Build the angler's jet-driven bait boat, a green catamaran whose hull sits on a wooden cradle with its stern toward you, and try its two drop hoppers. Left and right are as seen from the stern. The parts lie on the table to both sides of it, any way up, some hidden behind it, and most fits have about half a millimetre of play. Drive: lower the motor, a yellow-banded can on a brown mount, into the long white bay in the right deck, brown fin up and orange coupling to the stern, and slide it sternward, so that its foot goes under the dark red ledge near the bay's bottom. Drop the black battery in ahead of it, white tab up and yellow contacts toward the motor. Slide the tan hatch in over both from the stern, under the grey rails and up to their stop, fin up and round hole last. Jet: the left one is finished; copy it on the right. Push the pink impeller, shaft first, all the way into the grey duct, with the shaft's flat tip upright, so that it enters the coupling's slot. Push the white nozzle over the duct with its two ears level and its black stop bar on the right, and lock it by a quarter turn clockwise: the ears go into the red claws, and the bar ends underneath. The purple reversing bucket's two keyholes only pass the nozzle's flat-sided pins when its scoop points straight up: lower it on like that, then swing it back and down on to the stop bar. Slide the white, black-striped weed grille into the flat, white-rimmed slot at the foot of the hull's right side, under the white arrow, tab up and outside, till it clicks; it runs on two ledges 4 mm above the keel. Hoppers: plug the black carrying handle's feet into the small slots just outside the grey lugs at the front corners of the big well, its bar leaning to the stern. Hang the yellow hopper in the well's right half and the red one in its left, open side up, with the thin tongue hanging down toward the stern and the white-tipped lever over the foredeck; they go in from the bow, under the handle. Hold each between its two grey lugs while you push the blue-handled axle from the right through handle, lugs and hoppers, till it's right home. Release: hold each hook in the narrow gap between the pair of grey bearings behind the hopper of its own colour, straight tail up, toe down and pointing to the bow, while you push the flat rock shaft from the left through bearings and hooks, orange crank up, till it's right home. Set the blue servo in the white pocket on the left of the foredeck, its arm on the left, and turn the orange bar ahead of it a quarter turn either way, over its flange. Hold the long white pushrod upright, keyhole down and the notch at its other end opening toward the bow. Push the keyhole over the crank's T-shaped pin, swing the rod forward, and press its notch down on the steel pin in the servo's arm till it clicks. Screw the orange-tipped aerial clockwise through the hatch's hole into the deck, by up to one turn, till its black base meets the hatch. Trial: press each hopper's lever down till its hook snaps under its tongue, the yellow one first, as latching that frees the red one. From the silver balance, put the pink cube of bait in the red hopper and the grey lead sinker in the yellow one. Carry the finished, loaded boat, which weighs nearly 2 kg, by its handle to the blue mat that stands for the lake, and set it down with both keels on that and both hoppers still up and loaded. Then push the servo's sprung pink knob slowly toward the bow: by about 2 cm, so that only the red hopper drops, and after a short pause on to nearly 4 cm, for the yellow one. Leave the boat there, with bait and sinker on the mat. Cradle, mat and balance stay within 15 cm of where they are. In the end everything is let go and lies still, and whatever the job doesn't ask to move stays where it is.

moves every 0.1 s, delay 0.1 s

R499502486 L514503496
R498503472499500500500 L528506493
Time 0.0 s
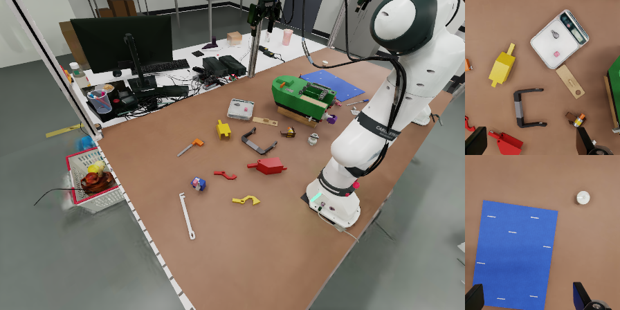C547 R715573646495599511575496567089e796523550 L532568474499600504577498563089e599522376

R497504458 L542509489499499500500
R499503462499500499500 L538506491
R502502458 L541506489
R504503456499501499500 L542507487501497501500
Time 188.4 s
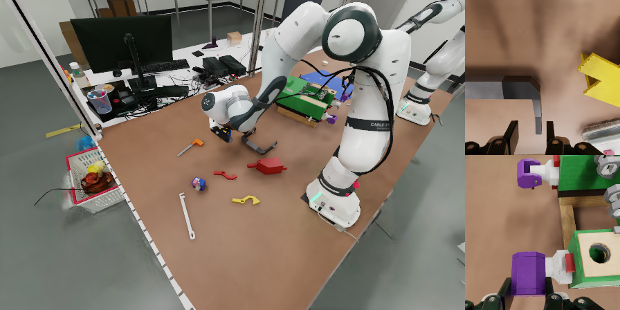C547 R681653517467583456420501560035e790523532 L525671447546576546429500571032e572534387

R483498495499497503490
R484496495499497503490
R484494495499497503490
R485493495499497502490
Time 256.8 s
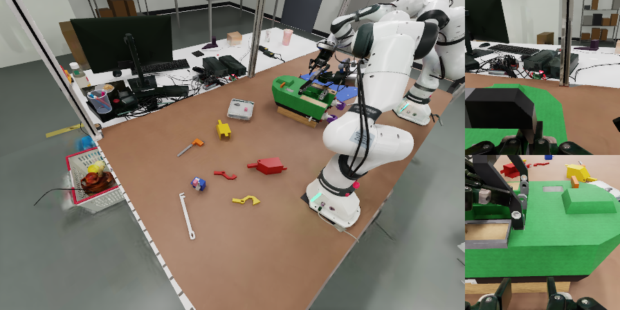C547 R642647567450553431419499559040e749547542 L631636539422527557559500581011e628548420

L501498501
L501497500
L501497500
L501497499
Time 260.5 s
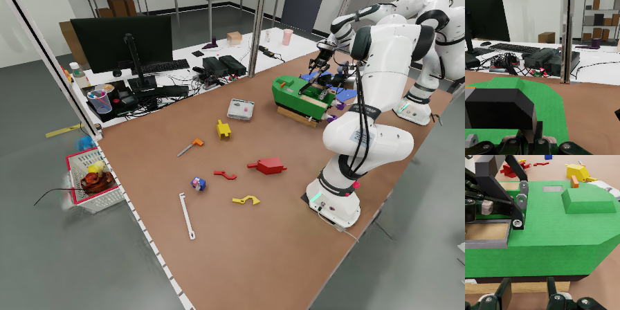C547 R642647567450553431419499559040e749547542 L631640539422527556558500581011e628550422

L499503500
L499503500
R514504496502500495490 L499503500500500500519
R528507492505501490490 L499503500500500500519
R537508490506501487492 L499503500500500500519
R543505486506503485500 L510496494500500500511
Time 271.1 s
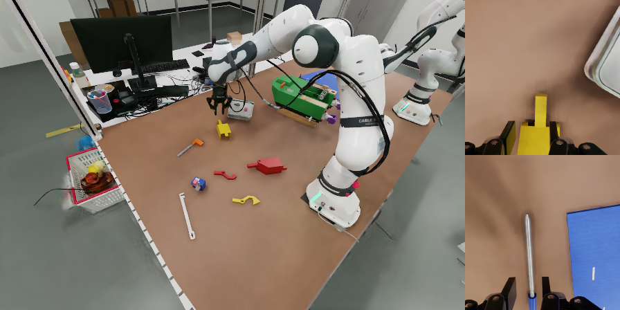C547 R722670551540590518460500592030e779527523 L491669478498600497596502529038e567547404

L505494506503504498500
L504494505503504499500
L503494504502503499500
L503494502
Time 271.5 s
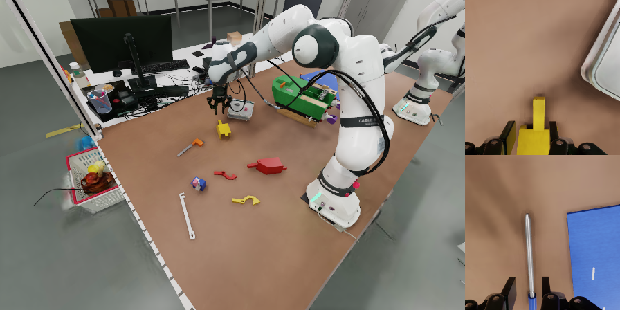C547 R722670551540590518460500592030e779527523 L491669479499600499596501527038e567547404

L503496501
L503497500
L504499499
L503501498
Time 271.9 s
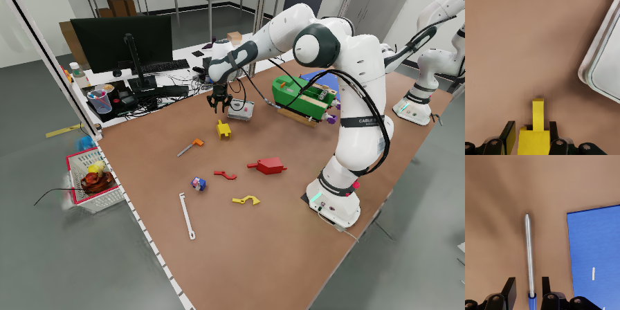C547 R722670551540590518460500592030e779527523 L491667480499600500597501525038e567547404

L502501497
L501501498
hold
hold
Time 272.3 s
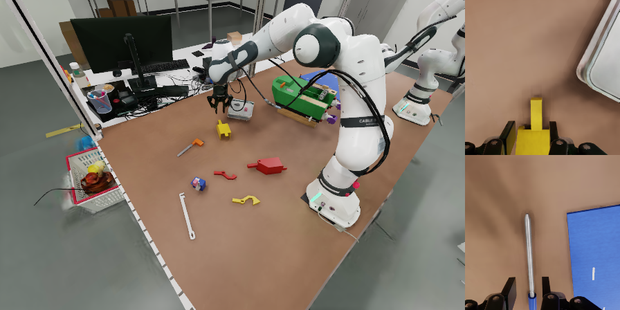C547 R722670551540590518460500592030e779527523 L492668479500600500597500526038e567547404

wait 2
R508509502498501503500 L500512499
R516518504496501507500 L500524499
R522525505495501509500 L499533499
R524525504494501508500 L497537502
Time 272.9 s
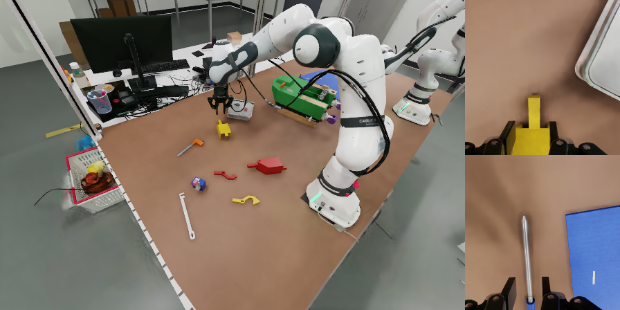C547 R724673552537591517460499592030e780526524 L493670478501600499597499526038e567547404

R521521501495501507500 L494536504
R515517501496501505500 L493532506
R509514501497501503500 L492526506
R506512501498501502500 L492521507
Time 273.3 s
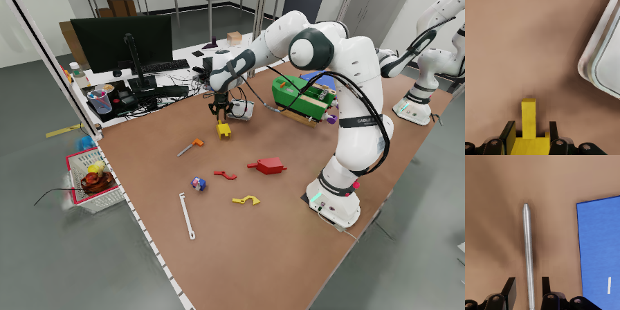C547 R730680553531594513460500592030e781525527 L494678477502600499597499526038e565550406

R503510501 L491517507
R502511501 L491516507
R502512501 L491516507
R502513503 L491517507
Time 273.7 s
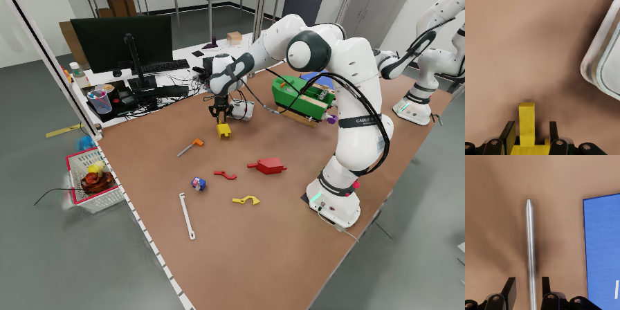C547 R732682553529595512460501592030e781525527 L494682477502600499597499526038e564552407

R502513504 L491516507
R501510505 L491514507
R500508504 L491511507
R499506503 L491509507
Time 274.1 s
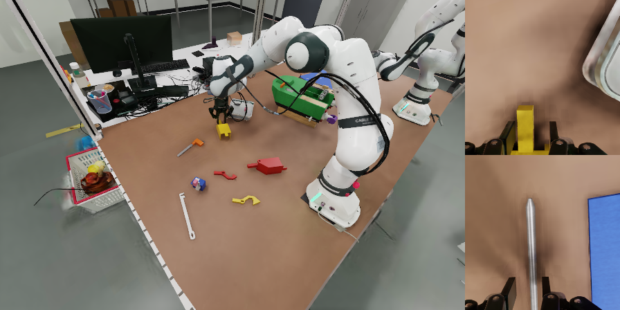C547 R732685553529595511460501592030e779526526 L494684477502600499597498526038e564553407

R498505503 L491507507
R498505503 L491507507
R498504503 L492507506
R498504503 L493506504
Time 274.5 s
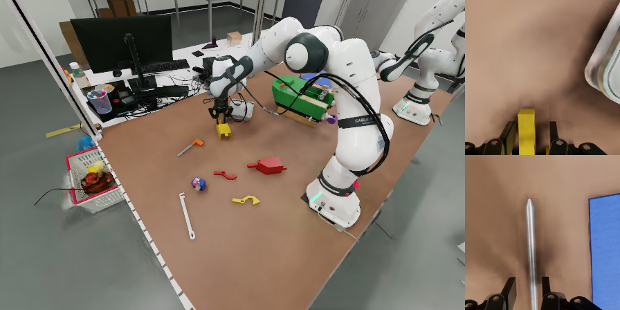C547 R732685553529595511461501592030e779527525 L493685478501600500597499526038e564553407

R498502503 L495503502
R497501502 L497501501
R498500501
L500498501
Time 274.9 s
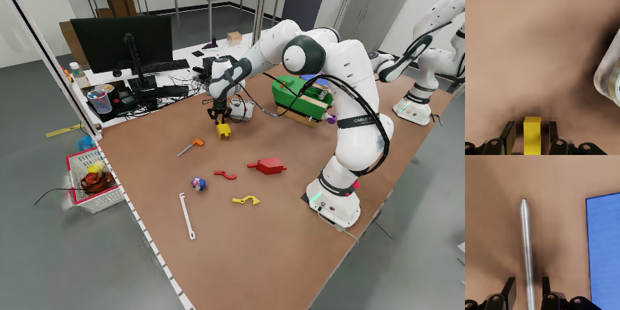C547 R732686554530595512461501592030e777527524 L491686479500600500597500526038e563555408

L501498500
L502499499
L501499498
L501500498
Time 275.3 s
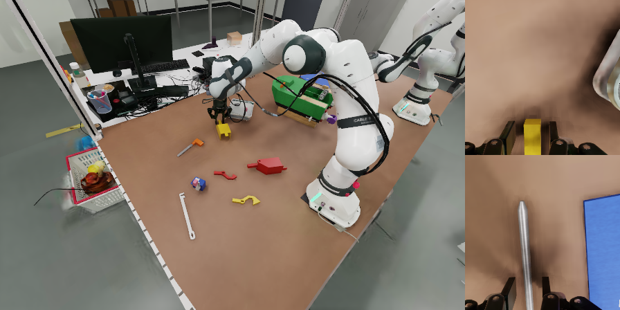C547 R732686554530595512461500592030e777528523 L491686480500600500597500526038e563555409

L501500498
L502500498
L502500498
L502500498
R501499499499500500470 L502500498500500500462
R501499499499500500470 L502500498500500500462
R501492499499499500472 L502485500500500500464
R501484499499499500483 L501470502500499499475
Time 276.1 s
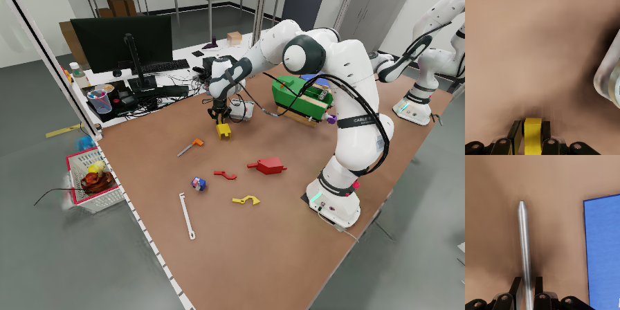C547 R732686554529595512461500592013e777527524 L491686479500600500597500526021e563555409

R498482496499495501493 L505459510499495498484
R495482492499492501493 L510452517498491497484
R494485487499490501493 L513452523498489497484
R491489483499487501493 L521456523497487498490
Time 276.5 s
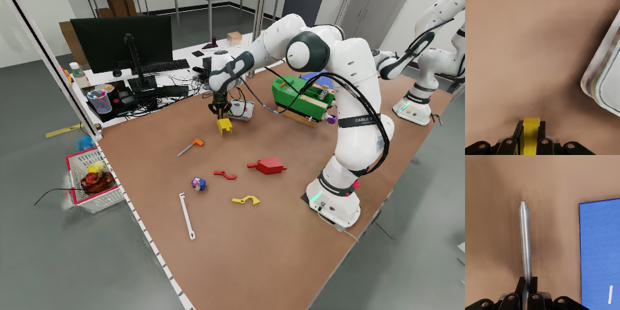C547 R730682554528595513455501590007e780526527 L493677482502600500596498529016e565552408

R488492482500486501493 L526461521497486498490
R486493481500484500493 L530464518497485498490
R488495486501487500493 L522474511497488498490
R485496486502487500493 L524474508497488498490
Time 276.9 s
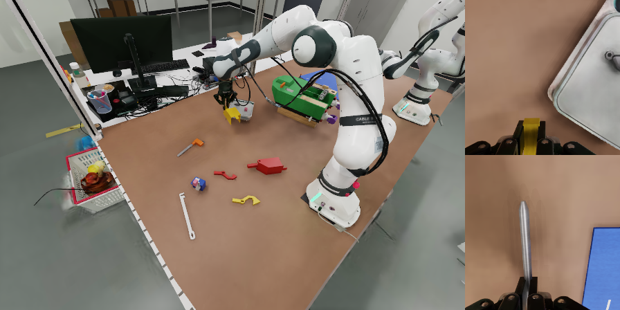C547 R727680549525596514444502583007e783525528 L501667490505600499592496539016e570549409

R483497485502485500493 L527473506497487498490
R480497483502483500493 L532470507497486498490
R483498488502486500493 L526475505497489499490
R482500489503486499493 L529474504497489499490
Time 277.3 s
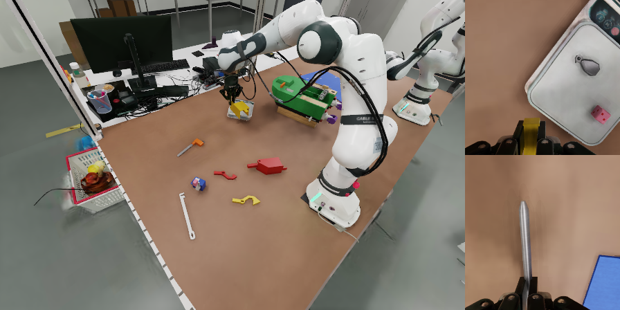C547 R722679543522596516434503575007e783525527 L509661493508600498588494547016e573547409

R481502490504485499493 L532474502497488499490
R478504487504483499493 L537472502497487499490
R482504490504487499493 L530477499497489499490
R482506489504486499493 L532476498497489499490
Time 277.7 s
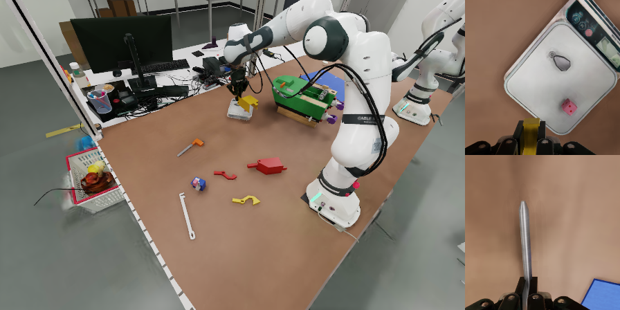C547 R718679539519596519424503565007e782526524 L518654497510599497584494554016e577544408

R481507488504485499493 L534476498497489499490
R478508485504484500493 L539474498497488499490
R482508488504487500493 L531478497497490500490
R483510490504488500493 L533477497497490500490
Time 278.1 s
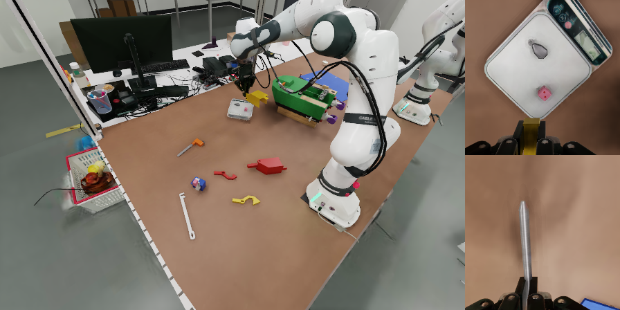C547 R713679535517596522416502554007e780527520 L528649498512599496579493561016e582540407

R485511492503488500493e486510483 L535477497497489500490
R484512492503487500493e486510484 L540475497497488499490
R487510495503490500493 L531479497498490499490
R489510499503491500493 L533478497498490500490
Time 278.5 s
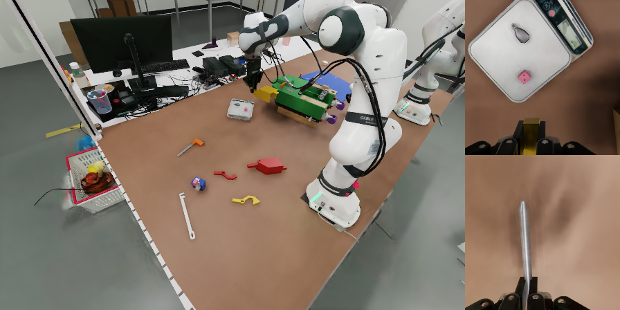C547 R710681531515596525411502545007e777529516 L539643500513599495575493566016e586537405

R491510502503493501493 L535477496497490500490
R492511503503493501493 L541475496497489499490
R494509503503494501493 L533479497497491499490
R495509503502496501493 L534479497497491500490
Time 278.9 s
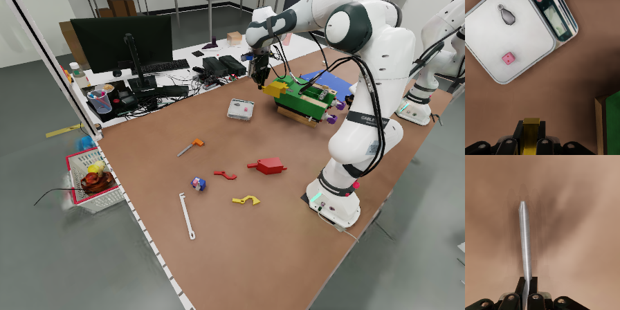C547 R709683530514595526409502540007e776530514 L549638501515599494570494571016e590535403

R495509503502497501493 L536478496497490500490
R495510503502497501493 L541477496497489500490
R496509503502498501493 L533480496498491500490
R496507502 L534479495498491500490
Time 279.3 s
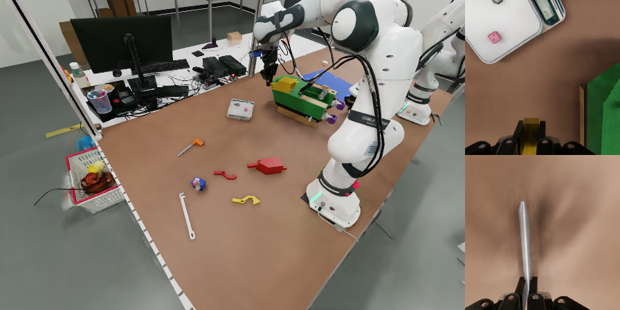C547 R709684531514595527408502539007e775531513 L559633501517598493565494576016e593533401

R496506501 L535478495498490500490
R496505501 L540476495497489500490
R496505500 L531480495497491500490
R496505501 L533479495497491500490
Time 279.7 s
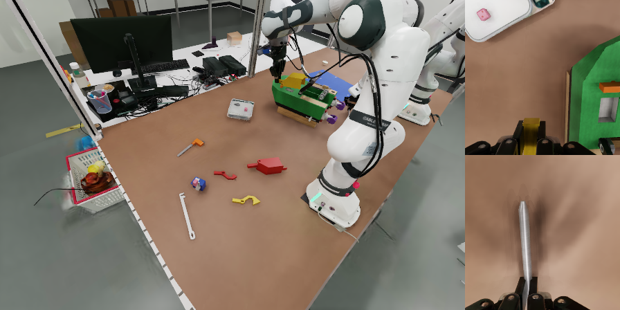C547 R709685531513595527408502539007e774531513 L570628502519598492560495580016e596530398

R496504501 L535479494497491500490
R497503501 L540477494497490500490
R498502501 L531481494498492501490
L532480494498492501490
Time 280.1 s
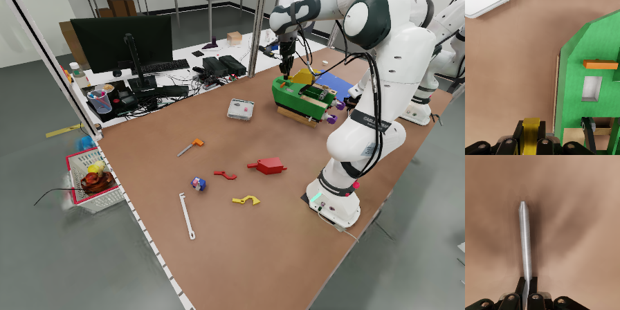C547 R708686531513595528407501538007e773532512 L581623502521597491555496583016e599529396

L534479493498491501490
L539476493497490501490
L530481493498492501490
L532480493498492501490
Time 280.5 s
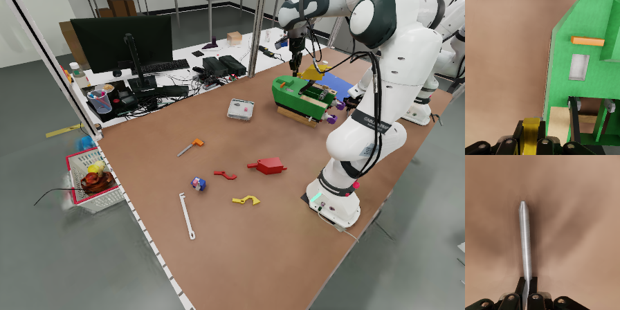C547 R707686531512595529407501537007e773532511 L591618501522597491551497586016e602527394

L533479492498492501490
L536478491497491501490
L530481492498492501490
L526482492498493501490
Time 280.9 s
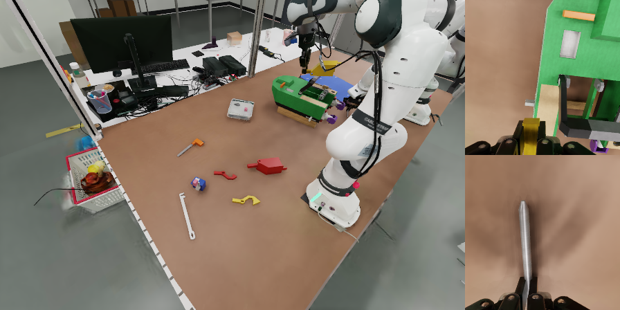C547 R707686531512595529407501537007e773532511 L602613500523597490547498588016e604526391

L521484492498493501490
L518486492498493501490
L516487493498494502490
L514489494499494502490
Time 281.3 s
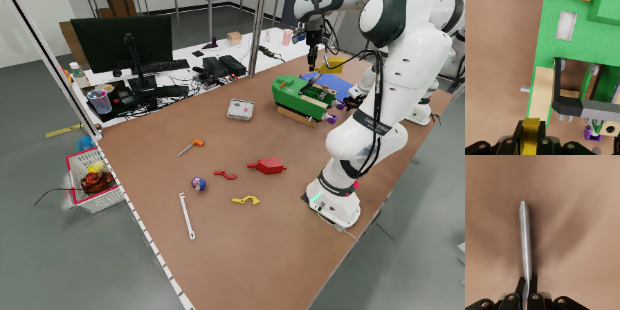C547 R707686531512595529407501538007e773532511 L608609499524596490544498590016e606525389

L512490495499495502490
L510491495499495501490
L509491495499495501490
L508491495499495502490
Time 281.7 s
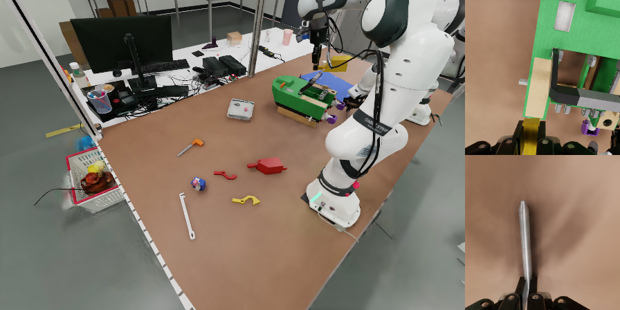C547 R707686531512595529407501538007e773532511 L613607499525596490543499590016e606525388

L508491495499495502490
L507493496499496502490
L504494496499496502490
L502495497499496502490
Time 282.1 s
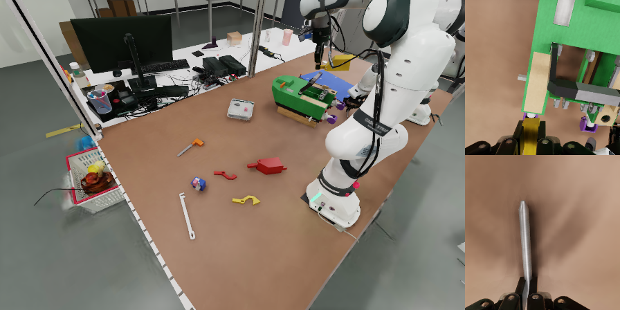C547 R707686531512595529407501538007e773532511 L615606498525596490542499591016e607525387

L500496497499496502490
L500496497499496502490
L500496497499496502490
L499496497500497502490
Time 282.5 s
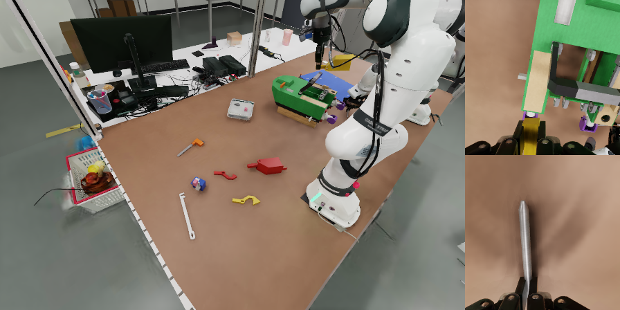C547 R707686531512595529407501538007e773532511 L615605498525596490540500591016e607525387

L498497498
L497499498
L496500499
L496502500
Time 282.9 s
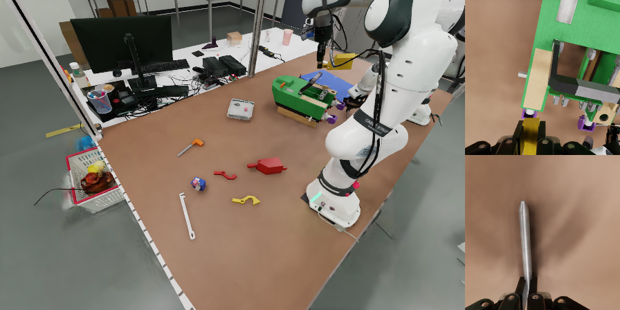C547 R707686531512595529407501538007e773532511 L616604497524596490538500592016e607524386

L497502501
L499501501
hold
hold
